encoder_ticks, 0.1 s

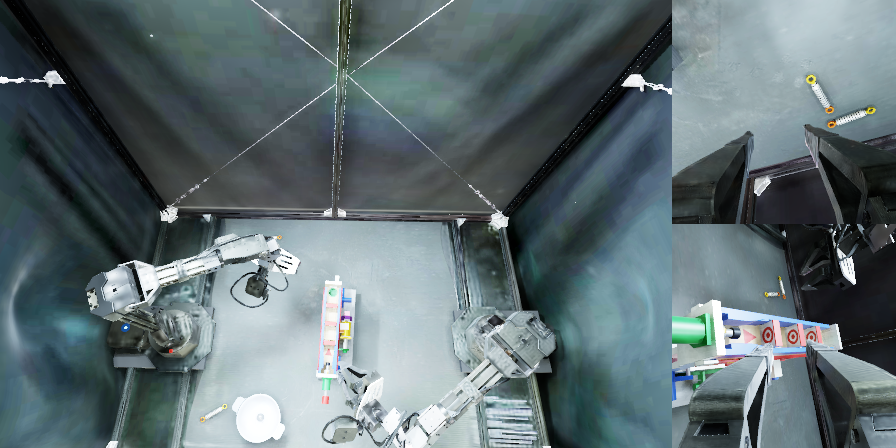R joints 39 13 0 110 -84 -139, -116 -16 274, 69 62 -36, 56 -15 82, 22. L joints 28 -4 19 5 66 135, 187 156 163, 13 -11 -99, 35 94 -6, 35. Camera -219 19 1244, 45 -2 -89, 1 -100 2
2494,2196,2049,3302,1095,471,22,2363,2000,2265,2099,2802,3588,35

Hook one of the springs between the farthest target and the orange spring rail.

2494,2196,2049,3302,1095,471,22,2410,2052,2243,2085,2793,3555,35
